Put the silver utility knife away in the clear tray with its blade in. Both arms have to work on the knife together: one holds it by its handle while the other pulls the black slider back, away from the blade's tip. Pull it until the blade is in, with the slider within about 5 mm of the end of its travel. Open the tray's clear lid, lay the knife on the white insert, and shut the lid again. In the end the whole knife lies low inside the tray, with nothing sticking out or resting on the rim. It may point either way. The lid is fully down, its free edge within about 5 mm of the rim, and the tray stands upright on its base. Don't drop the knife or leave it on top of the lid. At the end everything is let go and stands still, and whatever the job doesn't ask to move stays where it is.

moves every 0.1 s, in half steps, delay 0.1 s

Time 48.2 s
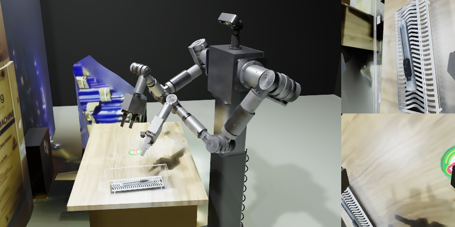C520 R441675677466589468539544581079e490659756 L467683617455562436491568573079e551673618

hold
hold
hold
hold
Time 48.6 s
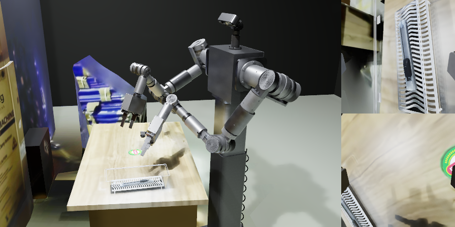C520 R441675677466589468539544581079e490659756 L467683617455562436491568573079e551673618

done
